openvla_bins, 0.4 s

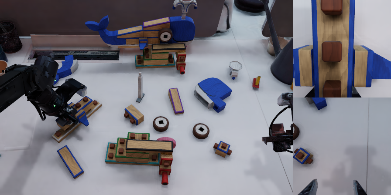R 334 94 631, -6 9 99, 100 -6 6, 40. L -247 66 794, 16 46 87, 79 47 -39, 31. Camera 707, 1 -64 -77

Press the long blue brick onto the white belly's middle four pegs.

128 128 128 128 128 128 113 128 130 130 128 128 128 53
